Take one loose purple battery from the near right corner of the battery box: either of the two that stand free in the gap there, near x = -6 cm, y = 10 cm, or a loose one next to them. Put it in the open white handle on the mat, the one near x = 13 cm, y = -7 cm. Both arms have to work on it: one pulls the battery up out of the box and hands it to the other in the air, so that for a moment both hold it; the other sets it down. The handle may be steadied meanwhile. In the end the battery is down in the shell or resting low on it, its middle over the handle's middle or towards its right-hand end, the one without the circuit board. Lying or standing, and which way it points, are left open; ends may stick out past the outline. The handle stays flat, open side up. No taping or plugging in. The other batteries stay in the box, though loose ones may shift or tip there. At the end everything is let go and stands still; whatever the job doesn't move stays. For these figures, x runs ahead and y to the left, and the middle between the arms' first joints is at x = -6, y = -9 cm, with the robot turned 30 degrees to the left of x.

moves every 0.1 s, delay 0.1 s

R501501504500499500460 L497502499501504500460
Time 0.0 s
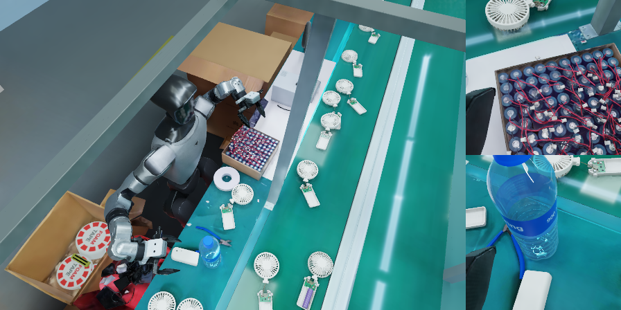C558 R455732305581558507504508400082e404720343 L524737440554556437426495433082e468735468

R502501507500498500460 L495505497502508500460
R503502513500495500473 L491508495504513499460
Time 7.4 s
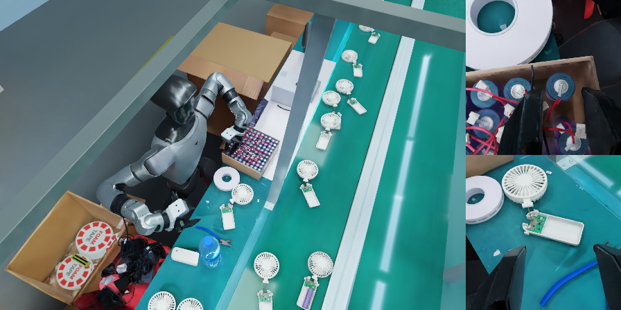C558 R466738341572556542547506412042e397716351 L492770423461580454424500565023e483712476

L497503497
L497504497
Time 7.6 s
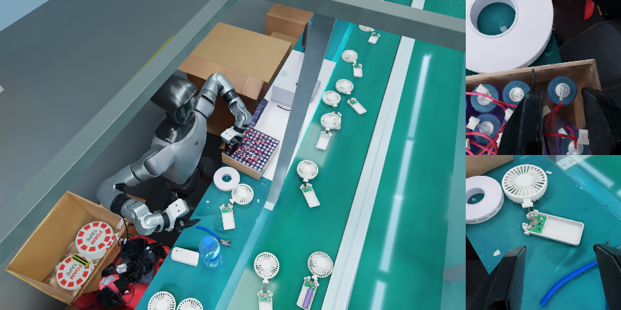C558 R466738341572556542547506412042e397716351 L492770423460580454425500566023e483712476

L497504497
L498504499
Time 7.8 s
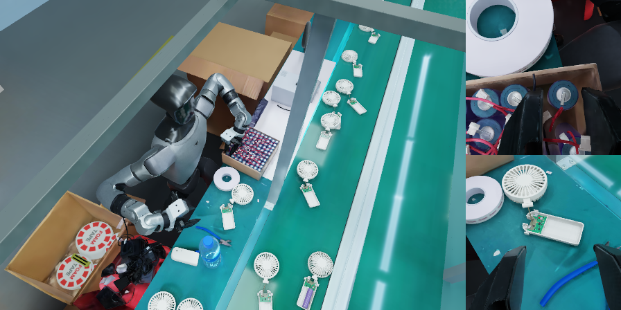C558 R466738341572556542547506412042e397716351 L492771422460579454425500566023e483713475

L499503500
L499502501
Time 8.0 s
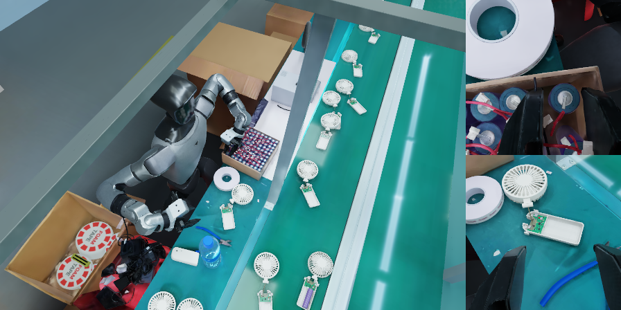C558 R466738341572556542547506412042e397716351 L491771422460579454425500566022e483713475

L499502501
L499502501
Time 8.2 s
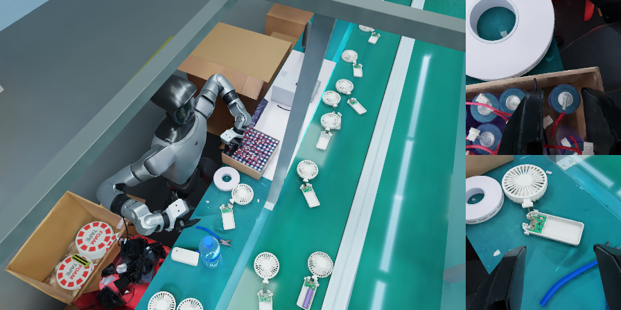C558 R466738341572556542547506412042e397716351 L491771422460579454425500566022e483713475

L499502501
L499502501
hold
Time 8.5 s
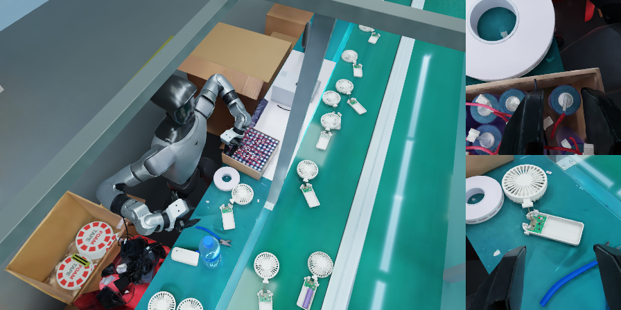C558 R466738341572556542547506412042e397716351 L491771421460579454425500566022e483713475

hold
hold
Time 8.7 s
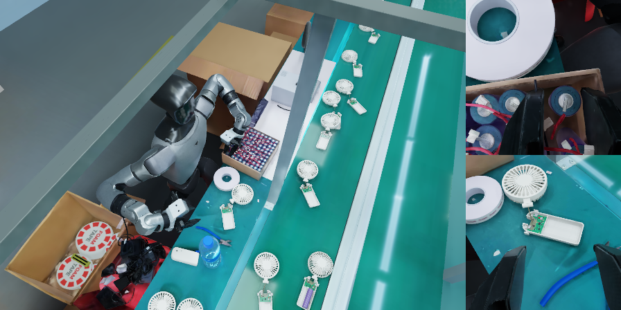C558 R466738341572556542547506412042e397716351 L491771421460579454425500566022e483714475

L500501501500500501478
L500500501500500501478
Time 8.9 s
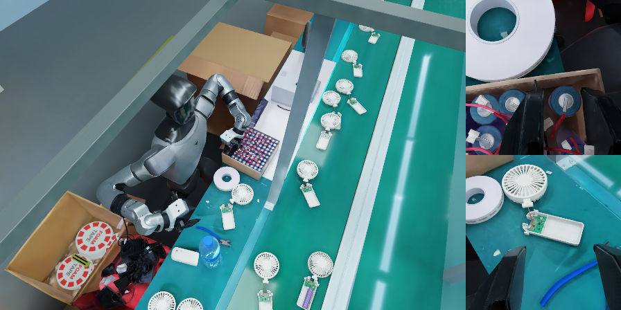C558 R466738341572556542547506412042e397716351 L491771421460579454424500566020e483714475

L500500500500500500483
L500500500500500500483
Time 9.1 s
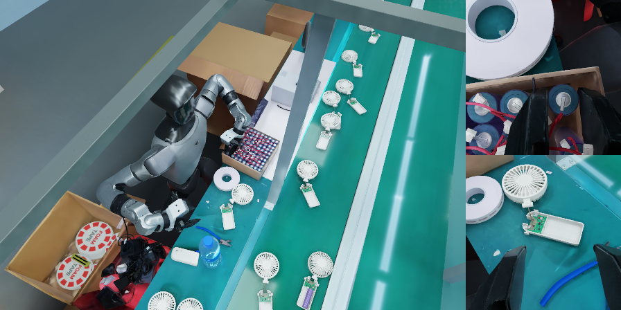C558 R466738341572556542547506412042e397716351 L491772422460579454425500566018e483714475

L501499500500500500483
R503501503500498500500 L501495500499500501490
R505501507500497500500 L502491500
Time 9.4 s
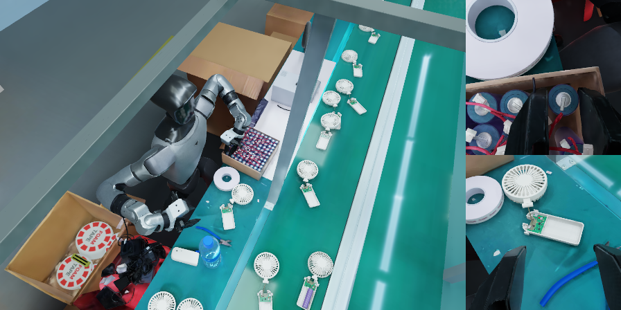C558 R466738341572556542547506412042e397716351 L491772422460579454425499566018e483714475

R507502510500495500500 L503486501496499503490
R508502513500494500500 L504482500491498505490
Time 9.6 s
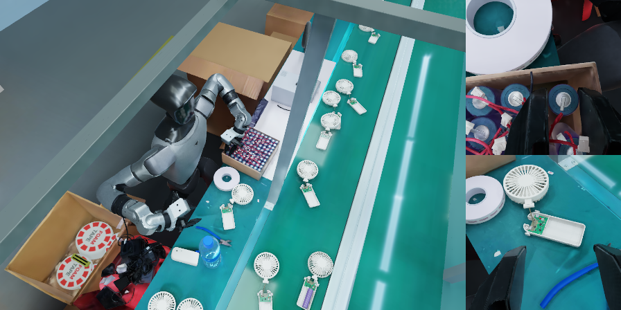C558 R467738342571556543548506413042e397716350 L491771423459579455424498565018e483713476

R509502514500494500500 L505479499488497507490
R506502511500496500500 L505484498491498504490
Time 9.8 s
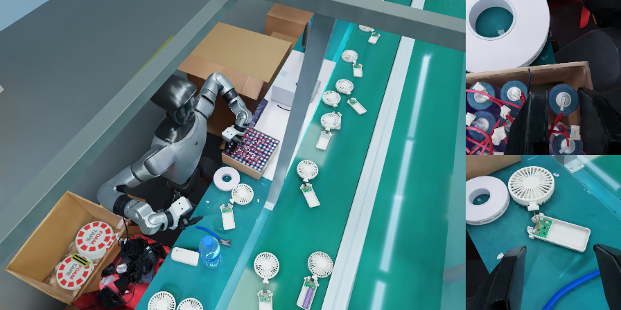C558 R468739344570556545551505414042e398717349 L492769424457576451423497563018e482712476

R506502511500496500500 L505484498491498504490
R508502512500495499500 L504483499490497505490
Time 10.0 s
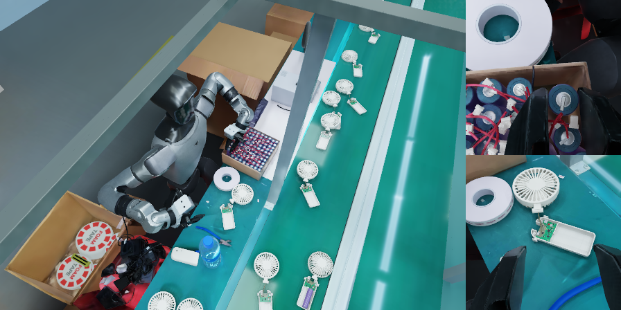C558 R469739346569556547553506415042e398717348 L492766424455573448422497562018e482712476

R509503514500494500500 L505479500487495507490
R506502510500496500500 L504484499490496504490
